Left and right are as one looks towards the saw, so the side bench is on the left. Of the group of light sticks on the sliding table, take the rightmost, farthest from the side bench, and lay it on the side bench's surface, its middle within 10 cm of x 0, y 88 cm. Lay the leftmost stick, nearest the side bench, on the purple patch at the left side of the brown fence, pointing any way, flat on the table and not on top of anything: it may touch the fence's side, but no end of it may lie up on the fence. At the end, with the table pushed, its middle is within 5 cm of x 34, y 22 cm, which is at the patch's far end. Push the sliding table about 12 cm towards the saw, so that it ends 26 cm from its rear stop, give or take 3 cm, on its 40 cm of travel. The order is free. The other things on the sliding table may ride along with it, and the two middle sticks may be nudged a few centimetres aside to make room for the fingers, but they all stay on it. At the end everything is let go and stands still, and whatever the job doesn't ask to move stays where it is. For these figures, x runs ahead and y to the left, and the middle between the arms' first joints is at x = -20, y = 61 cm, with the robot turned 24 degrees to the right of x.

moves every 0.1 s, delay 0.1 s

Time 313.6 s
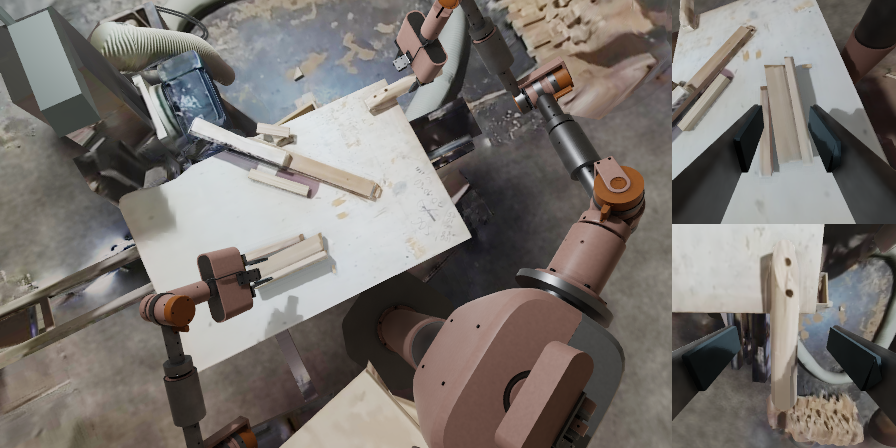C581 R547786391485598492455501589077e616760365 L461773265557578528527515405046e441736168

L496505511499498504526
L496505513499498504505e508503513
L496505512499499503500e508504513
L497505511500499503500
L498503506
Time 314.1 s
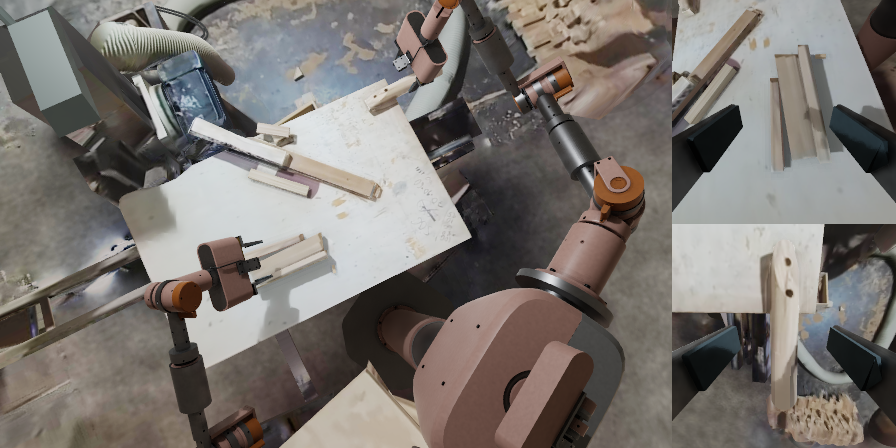C581 R547786391485598492455501589077e616760365 L458775271551581528528515405078e443735174

L498502506499499502500
L497503507499499502500
L497504508500499502500
L497503507499499502500
L498503506499499502500
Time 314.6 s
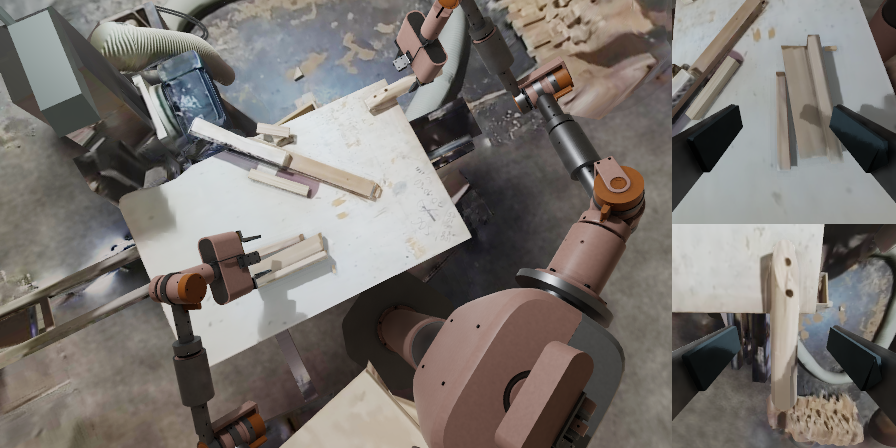C581 R547786391485598492455501589077e616760365 L457777274547583528530515406078e444734176

L498502506500499502500e505503506
L498502505e505503506
L499502505500499501500
L499502504
L499502503499499501500
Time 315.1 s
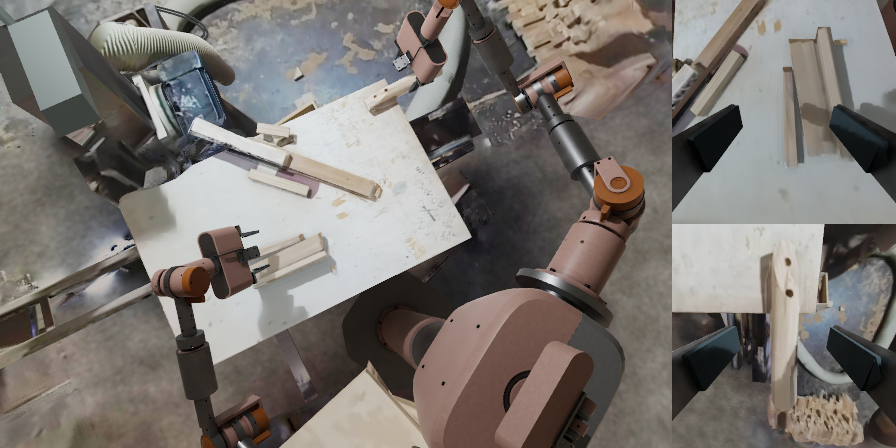C581 R547786391485598492455501589077e616760365 L456778277544585529530516406078e446734179

L499502503
L499502503500500501500
L499501503
L499501503500500501500
L499501502
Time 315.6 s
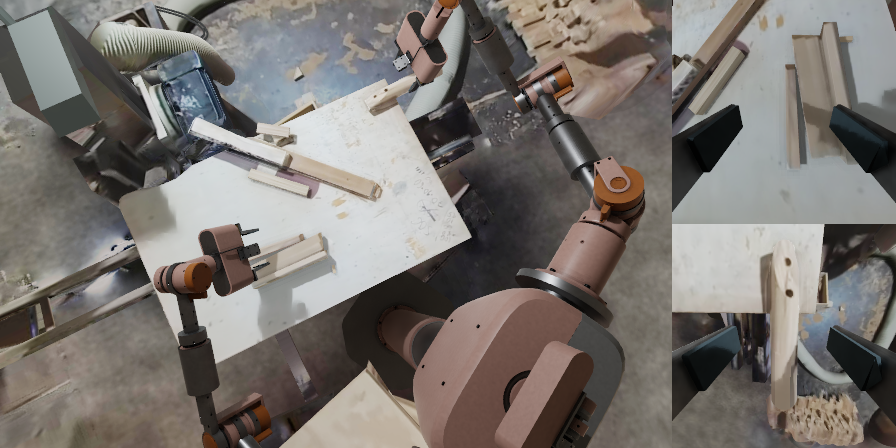C581 R547786391485598492455501589077e616760365 L456779278543586528531515406078e447733181

L499501502500499501500
L499501502
L499501502499500501500
L500501502
L500501502
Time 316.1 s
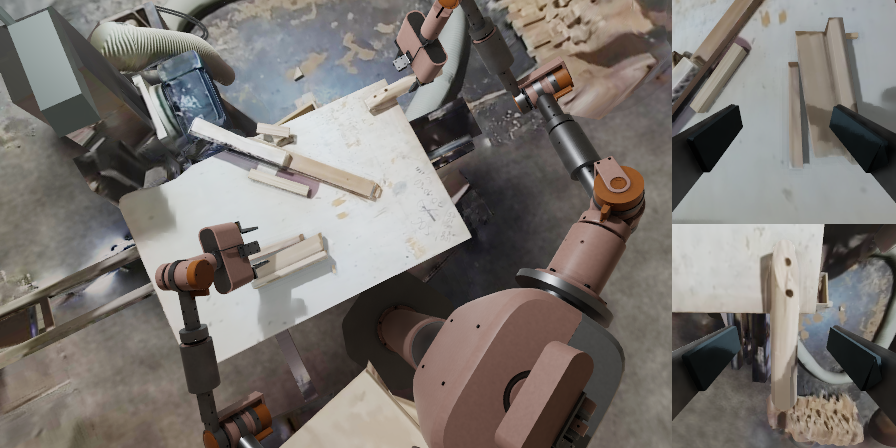C581 R547786391485598492455501589077e616760365 L455780279542586528532516406078e447733181

L499501502500499501500
L499501502
L499501502
L499501502
hold
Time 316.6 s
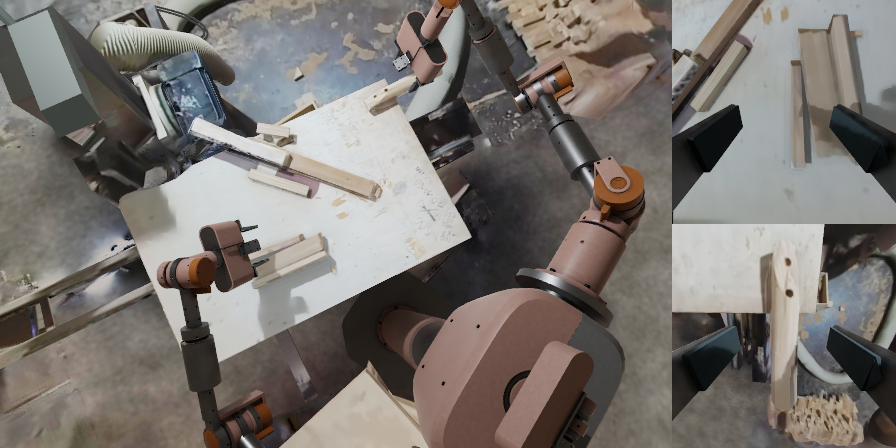C581 R547786391485598492455501589077e616760365 L455780280541587528532516407078e448732182

hold
hold
hold
L500505501501500499492
L501510502501501496492
L501512503502501494481
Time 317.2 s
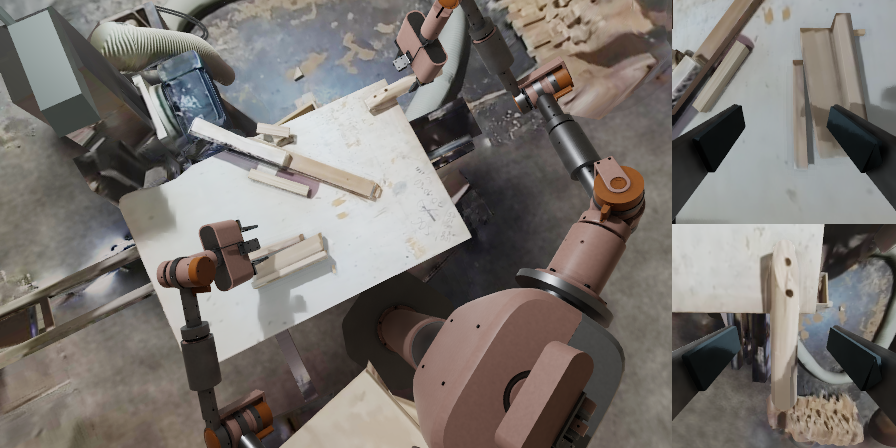C581 R547786391485598492455501589077e616760365 L454781281541586529531516406072e448733183

L502514503502500494482
L502514502502500494493
L501510502501500495500
L501510502501500495485
L502512502502501495486
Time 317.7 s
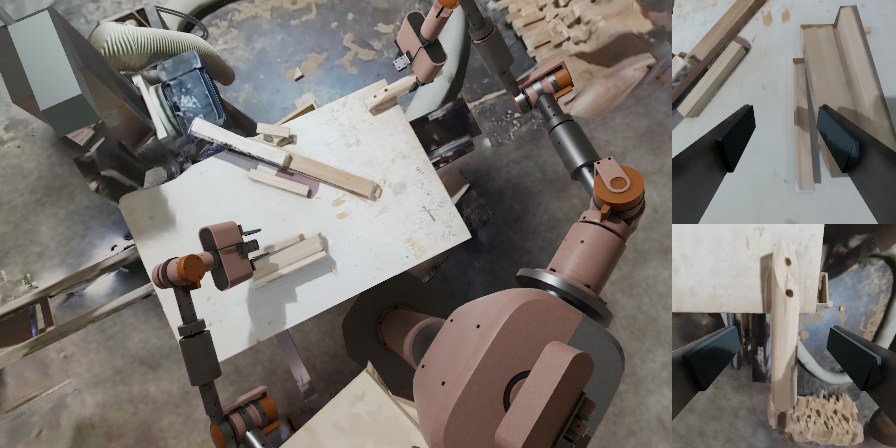C581 R547786391485598492455501589077e616760365 L455788282550581531532516407050e450735184

L502513502502501494495
L501510502501500496500
L501509501
L501510501500500498500
L501510500e500498502
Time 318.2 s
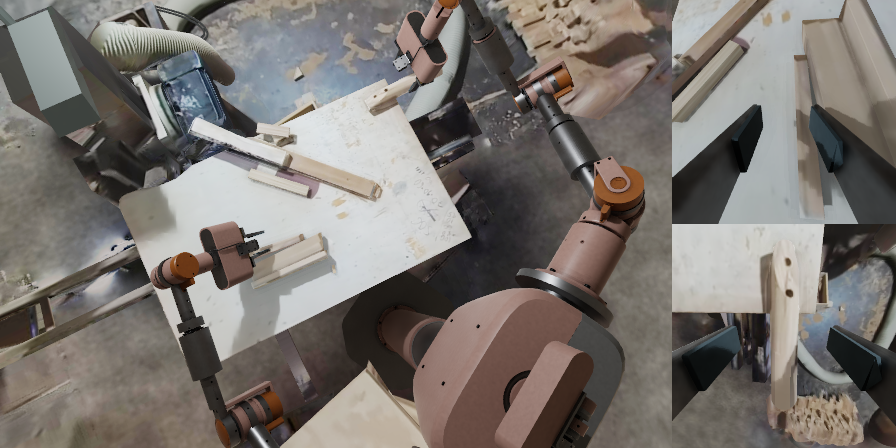C581 R547786391485598492455501589077e616760365 L456793283555577532532516407041e452736186

L500509499
L501506494
L503502490
L504501488
L504501488
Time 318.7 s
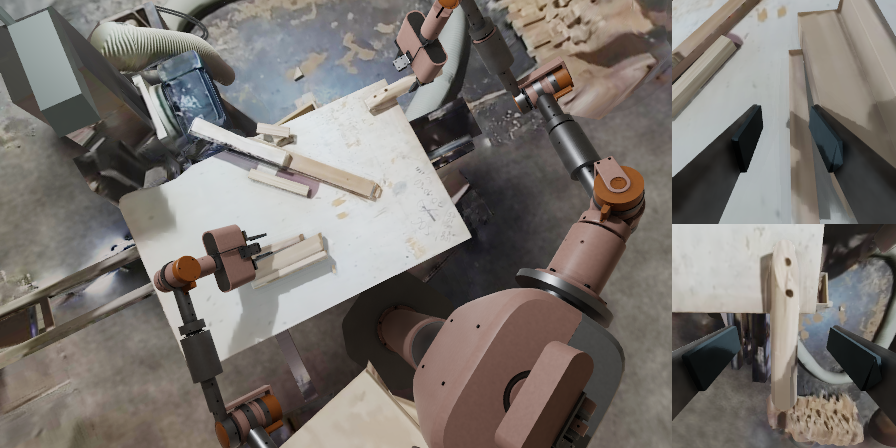C581 R547786391485598492455501589077e616760365 L457796281556576533532516407041e451738184

L502505493
L500510497
L499511501
L499510502
L500508501e499496502
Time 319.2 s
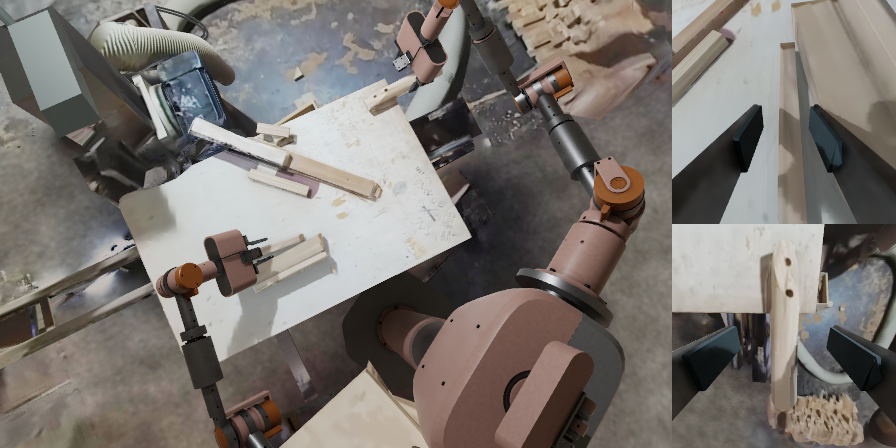C581 R547786391485598492455501589077e616760365 L457799279556576533532517407040e450742180

L500505501e498496500
L499503500500500500460
L499501500500500500460
L500500500500500500479
L500500500500500500479
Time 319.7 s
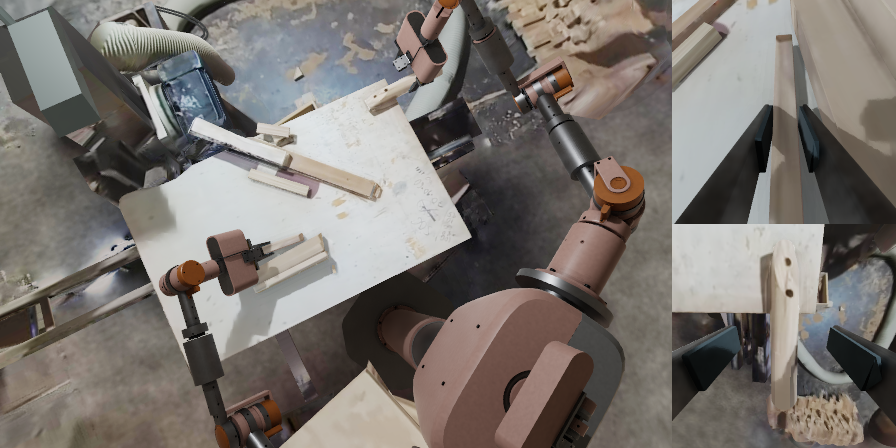C581 R547786391485598492455501589077e616760365 L458801279557576532532516407021e450741181

L500500500500500500479
L500490500
L500480500
L500468496
L500460492
L501458479
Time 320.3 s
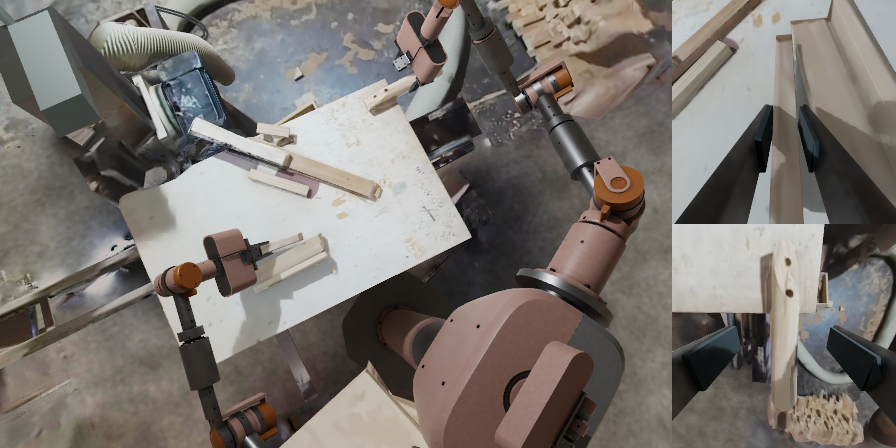C581 R547786391485598492455501589077e616760365 L458792278557576532532515407021e448739179

L501459467
L501467461500504501490
L501473460499508501490
L501475461499509500490
L501475462499509500490
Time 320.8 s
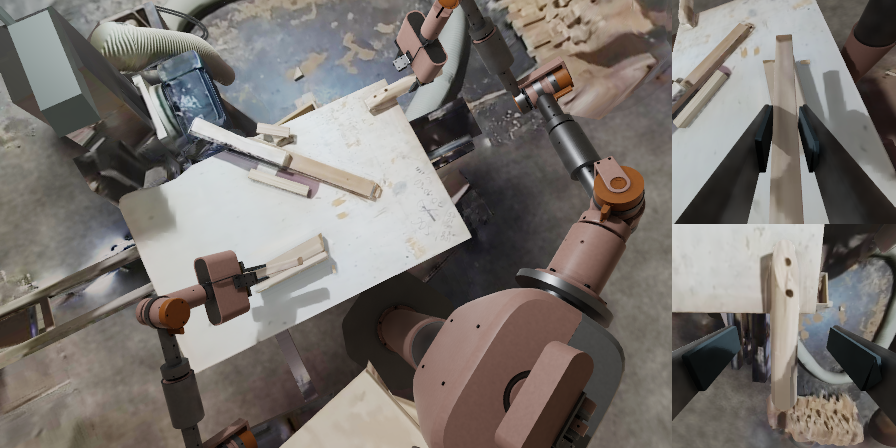C581 R547786391485598492455501589077e616760365 L459774261559576527525515404021e440737166

L502475462498510500490e495497488
L502475462498510500490e496498490
L501484479500505499490
L500496495
hold
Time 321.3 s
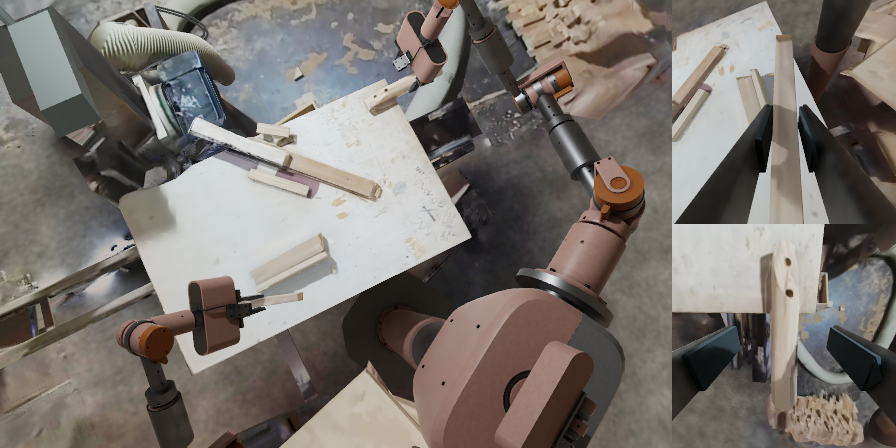C581 R547786391485598492455501589077e616760365 L459763245562577517512512402021e437735160

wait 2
L505506495499503501490e501503500
L518525480497511503490e505515498
L536548460494521504490e511532495
L552563440491530504490e518546492
L562568424491537503490e525555488
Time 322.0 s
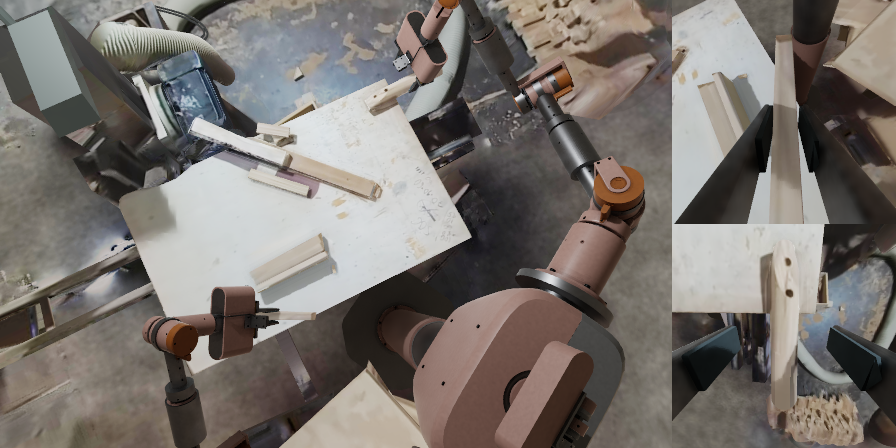C581 R547786391485598492455501589077e616760365 L469777234560580500490507401021e440744158

L568565413493542500490e532561483
L568554406495545498490e538562479
L564541408497544495490e543559476
L559528415500542493490e546553475
L550517426502537492490e545545475
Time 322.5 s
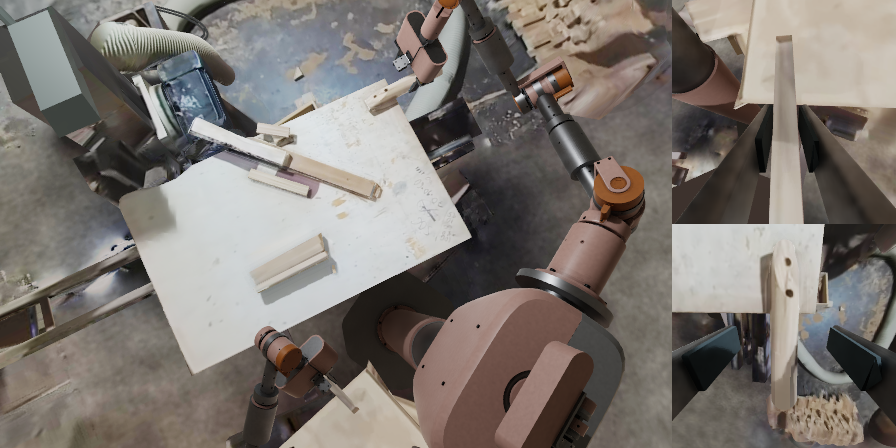C581 R547786391485598492455501589077e616760365 L501804188541578452423501436021e457772149

L540508440503530491490e541536477
L529503457503522492490e533525481
L517501475502513495490e520514488
L507500490501504498490e508506495
L501500498
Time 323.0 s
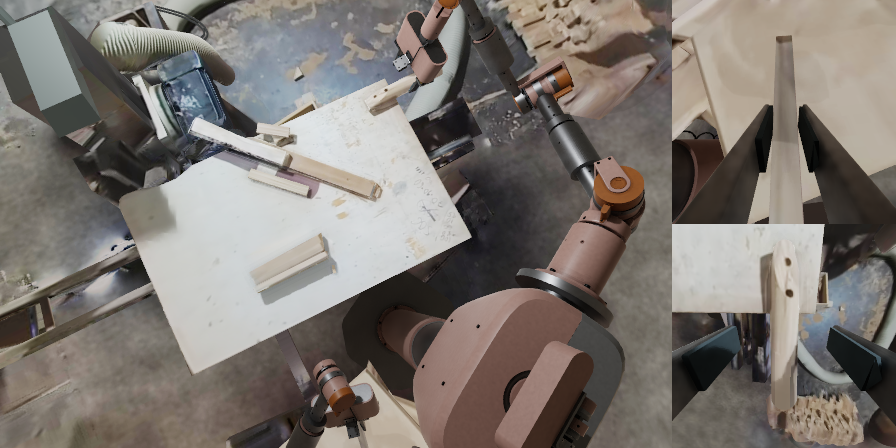C581 R547786391485598492455501589077e616760365 L516808165527576441405513473021e473787140

hold
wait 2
L501505496
L502510493
L502512492499501500490e516510489
L502508495e518511493
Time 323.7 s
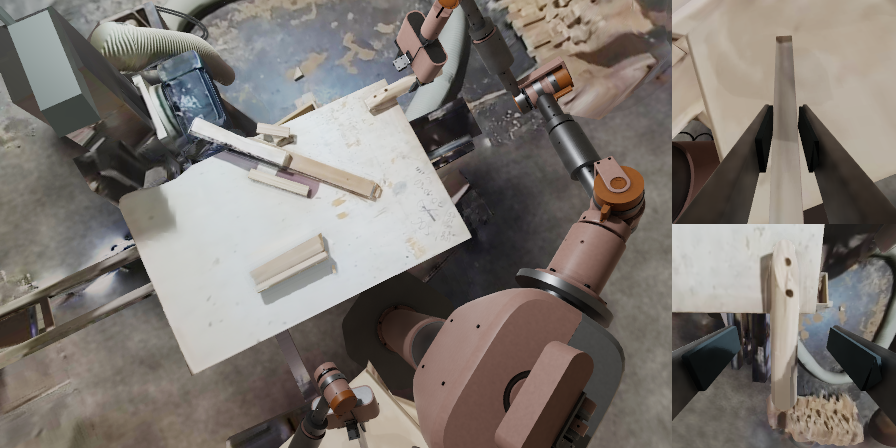C581 R547786391485598492455501589077e616760365 L516810163526576441404513474021e475788137

L503508496
L502511495
L501512495
L501509497e513507493
L500507499e516508496
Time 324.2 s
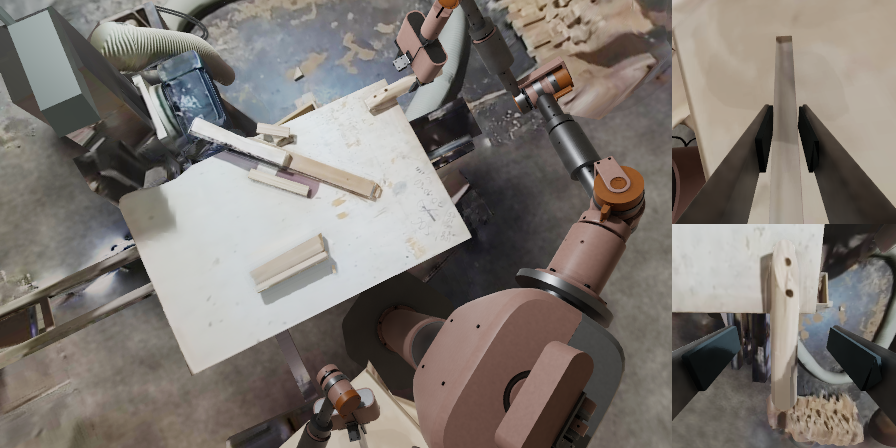C581 R547786391485598492455501589077e616760365 L517815161526576441404513475021e479791133

L501503500500499500522
L501501500500499500522
L500500500500500500512
hold
hold
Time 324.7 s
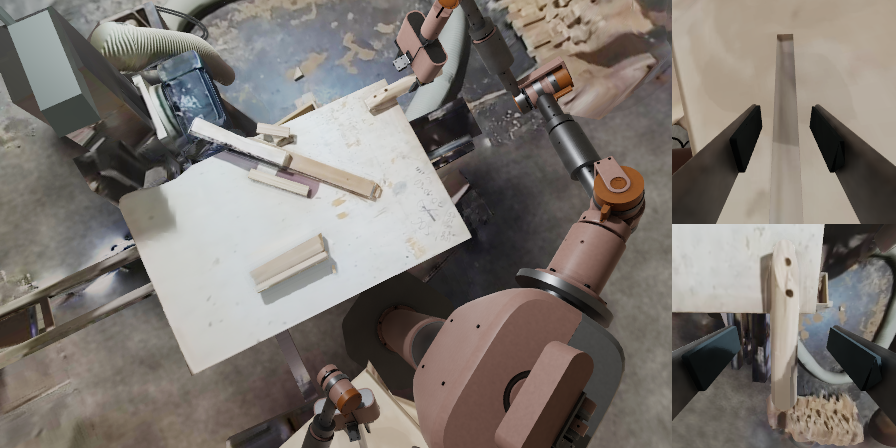C581 R547786391485598492455501589077e616760365 L517816161526576441404513474042e483792133

hold
L499489504500500500508
L498478508500500500508
L493469517501498500512
L487463524501495500510
L486465527501491500500e466479529
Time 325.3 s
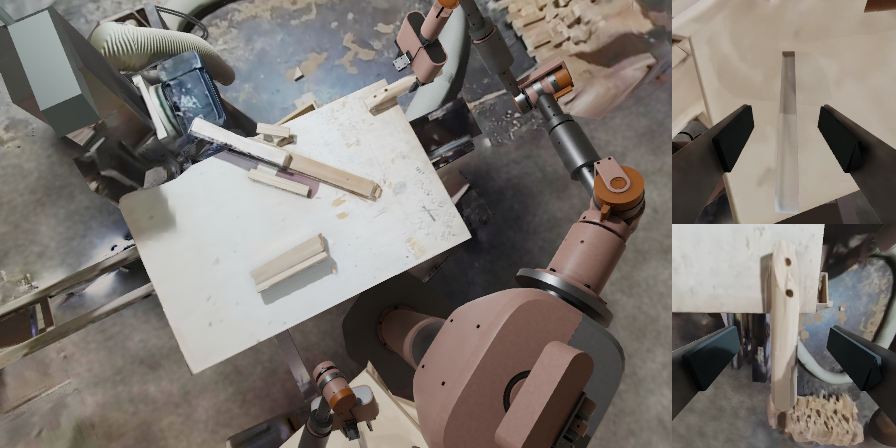C581 R547786391485598492455501589077e616760365 L515807165528575441405512471058e482791139

L487468528501489499500e456472522
L490482515501494500500
L495495505
hold
hold
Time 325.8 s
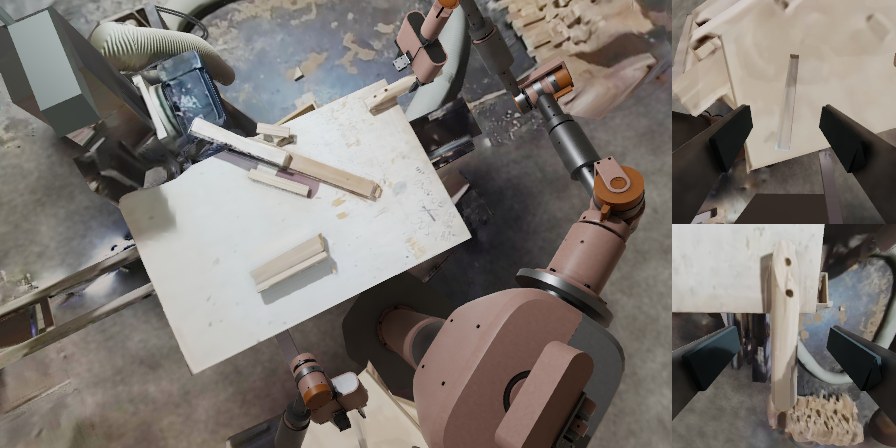C581 R547786391485598492455501589077e616760365 L511796173534576445409513461059e472784148

hold
hold
hold
hold
hold
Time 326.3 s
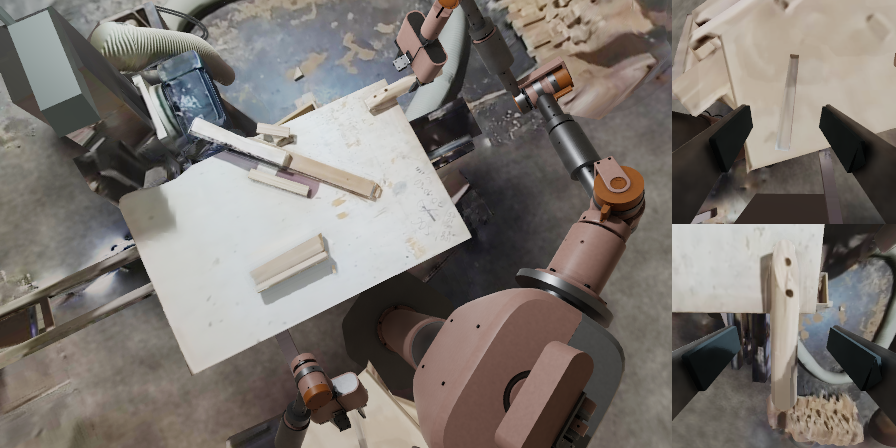C581 R547786391485598492455501589077e616760365 L511796173534576445409513461059e472784148

hold
hold
hold
hold
hold
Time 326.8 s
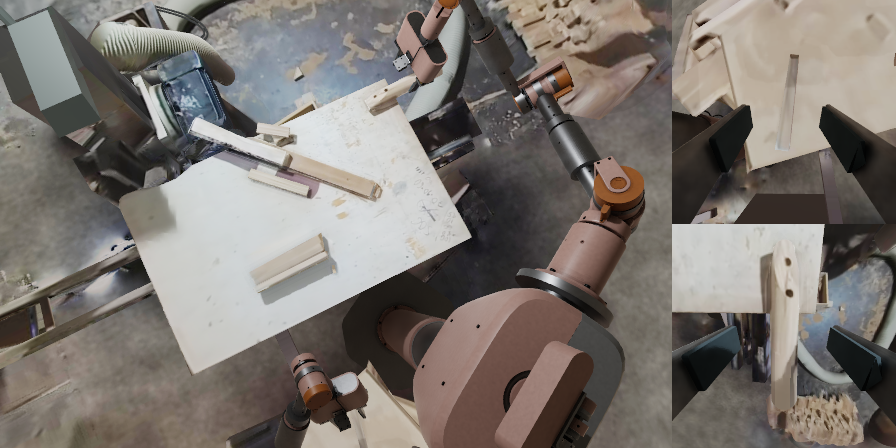C581 R547786391485598492455501589077e616760365 L511796173534576445409513461059e471784148

done
